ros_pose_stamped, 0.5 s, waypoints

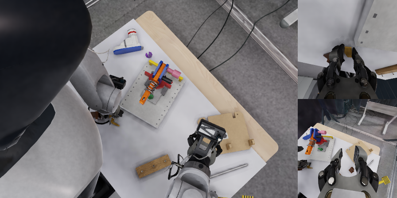R 373 -203 249, 80 38 -47, 42 -91 -1, 35. L 192 83 13, 1 0 -100, 50 -86 0, 21. Camera 142 -192 1115, 17 20 -96, 76 -65 0
right_pose: {position: {x: 0.3725, y: -0.2031, z: 0.2490}, orientation: {x: -0.837, y: -0.183, z: -0.503, w: 0.114}}
right_gripper: {position: 0.0353}
left_pose: {position: {x: 0.1921, y: 0.0826, z: 0.0125}, orientation: {x: -0.965, y: -0.261, z: -0.005, w: 0.001}}
left_gripper: {position: 0.0215}

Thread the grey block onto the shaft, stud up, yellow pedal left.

right_pose: {position: {x: 0.3411, y: -0.2290, z: 0.2119}, orientation: {x: -0.880, y: -0.070, z: -0.464, w: 0.075}}
right_gripper: {position: 0.0416}
left_pose: {position: {x: 0.1961, y: 0.0880, z: 0.0395}, orientation: {x: -0.966, y: -0.259, z: -0.001, w: 0.005}}
left_gripper: {position: 0.0000}
